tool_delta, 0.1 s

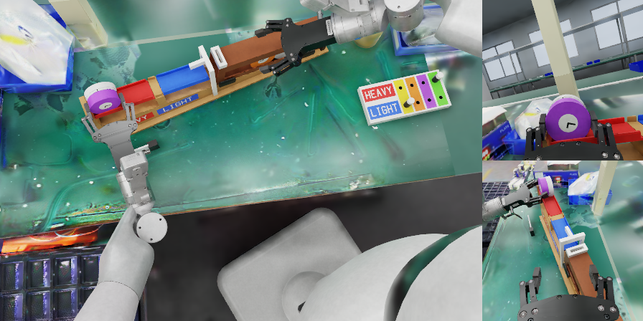R 47 752 392, -90 42 -10, -11 0 99, 70. L -268 795 295, -34 -25 91, 89 21 40, 61. Camera 948, 0 97 22, 100 0 0

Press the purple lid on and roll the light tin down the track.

R500500500500500500501 L499501499500500500489
